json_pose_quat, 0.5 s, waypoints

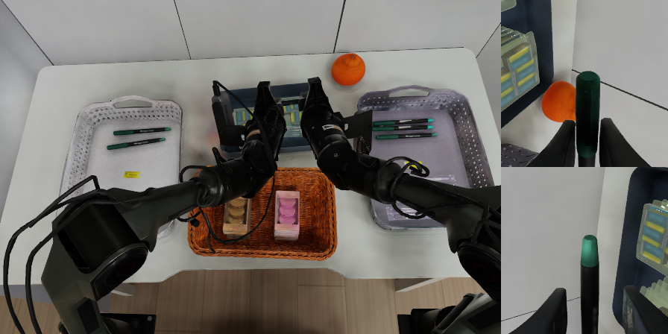R 422 -91 193, 85 11 -51, -51 -9 -86, 32. L 426 -23 188, 85 -22 -48, 51 9 86, 14. Camera -2 1 864, 40 4 -92, -3 -100 -6
{"right": {"position": [0.422, -0.091, 0.193], "rotation": [0.367, -0.662, 0.565, -0.329], "gripper": 0.032}, "left": {"position": [0.426, -0.023, 0.188], "rotation": [0.433, 0.620, 0.596, 0.269], "gripper": 0.014}}

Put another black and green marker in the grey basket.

{"right": {"position": [0.429, -0.090, 0.191], "rotation": [0.371, -0.659, 0.566, -0.326], "gripper": 0.033}, "left": {"position": [0.426, -0.023, 0.187], "rotation": [0.435, 0.621, 0.597, 0.262], "gripper": 0.000}}
